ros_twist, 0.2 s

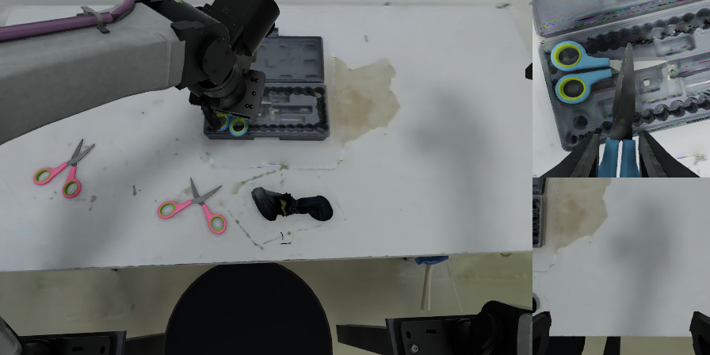R 276 -352 293, 44 0 -90, 0 -100 0, 90. L 389 26 101, 41 -11 -91, -26 -96 0, 25. Camera 49 1 549, 40 -4 -91, -4 -100 3

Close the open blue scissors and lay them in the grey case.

right_twist: {linear: {x: 0.000, y: 0.000, z: 0.000}, angular: {x: 0.00, y: 0.00, z: 0.00}}
right_gripper: {position: 0.090}
left_twist: {linear: {x: 0.067, y: -0.158, z: -0.015}, angular: {x: -0.05, y: -0.05, z: -0.72}}
left_gripper: {position: 0.000}
